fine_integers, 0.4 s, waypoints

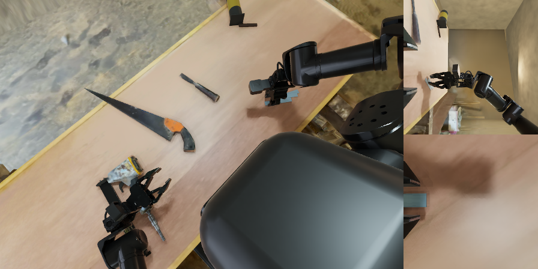R 251 -476 31, 1 0 -100, 81 -58 0, 36. L 310 83 171, -1 -100 9, -100 1 0, 45. Camera 166 39 904, 20 -20 -96, -70 -71 0
25076,-47619,3137,27943,14326,105,3591,30955,8301,17089,11383,-11460,12441,4524

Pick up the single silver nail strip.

24704,-47461,843,27983,14339,15,3641,30955,8301,17089,11384,-11462,12446,4450
